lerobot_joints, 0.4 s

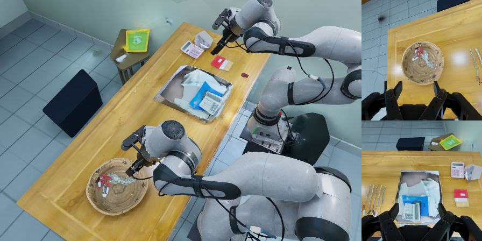R joints -2 -63 -9 -162 -6 128 -7, 354 -366 409, 49 -2 -87, 0 -100 2, 89. L joints 8 -57 -12 -172 2 140 6, 359 326 315, 42 19 -89, -11 -96 -26, 74. Camera 3 560 1229, 29 -47 -83, -86 -51 -1
{"right_j1.pos": -2.4, "right_j2.pos": -63.1, "right_j3.pos": -8.9, "right_j4.pos": -162.2, "right_j5.pos": -6.2, "right_j6.pos": 128.2, "right_j7.pos": -6.7, "right_grip.pos": 100, "left_j1.pos": 7.7, "left_j2.pos": -57.2, "left_j3.pos": -12.1, "left_j4.pos": -171.8, "left_j5.pos": 2.3, "left_j6.pos": 139.9, "left_j7.pos": 6.2, "left_grip.pos": 83}

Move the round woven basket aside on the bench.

{"right_j1.pos": -2.4, "right_j2.pos": -63.1, "right_j3.pos": -8.9, "right_j4.pos": -162.2, "right_j5.pos": -6.2, "right_j6.pos": 128.2, "right_j7.pos": -6.7, "right_grip.pos": 100, "left_j1.pos": 28.8, "left_j2.pos": -30.4, "left_j3.pos": -53.4, "left_j4.pos": -167.6, "left_j5.pos": 20.8, "left_j6.pos": 155.9, "left_j7.pos": -21.1, "left_grip.pos": 63}
